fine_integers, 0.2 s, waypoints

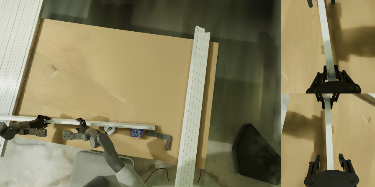R 400 113 76, 26 66 -70, 90 9 42, 51. L 393 291 58, 38 -47 -80, -91 -2 -42, 19. Camera 360 -260 1466, 20 4 -98, 18 -98 0
39995,11278,7605,-16608,-21514,-10916,5053,39258,29128,5808,19872,-21693,9898,1890

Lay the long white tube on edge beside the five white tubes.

40476,11374,6689,-16702,-21463,-10953,4496,39258,29134,5819,19872,-21700,9875,0
